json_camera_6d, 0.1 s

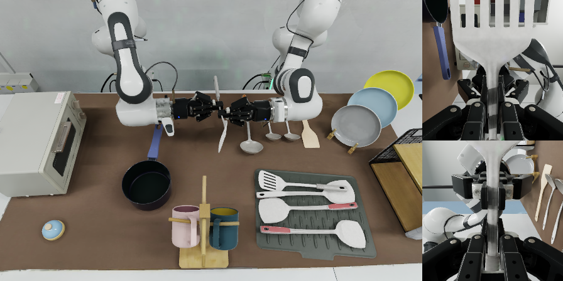R 29 -124 875, 99 -10 10, -3 57 82, 13. L 36 -91 853, -99 8 -8, 2 -57 -82, 13. Camera 883, 2 -58 -82
{"right": {"position": [0.029, -0.124, 0.875], "rotation": [0.139, 0.813, -0.565, -0.027, 0.573, 0.819], "gripper": 0.013}, "left": {"position": [0.036, -0.091, 0.853], "rotation": [0.107, 0.816, -0.568, 0.019, -0.573, -0.820], "gripper": 0.013}}

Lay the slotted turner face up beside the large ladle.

{"right": {"position": [0.030, -0.123, 0.876], "rotation": [0.140, 0.812, -0.566, -0.031, 0.575, 0.817], "gripper": 0.000}, "left": {"position": [0.037, -0.090, 0.852], "rotation": [0.107, 0.816, -0.568, 0.018, -0.573, -0.820], "gripper": 0.042}}
